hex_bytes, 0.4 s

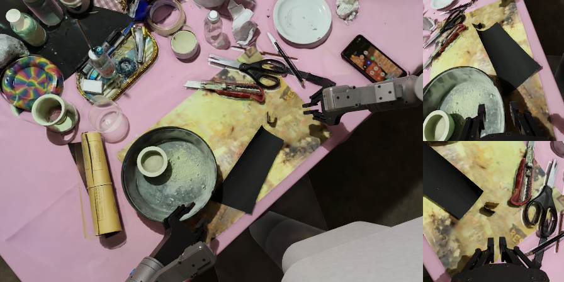R 230 691 185, -65 76 5, -15 -19 97, 9. L -26 672 -53, 48 62 62, 60 28 -75, 37. Camera 771, 1 99 16, 100 -1 0

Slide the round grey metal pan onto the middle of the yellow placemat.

8127C883282B7F77C6E477F38328218008008007FF
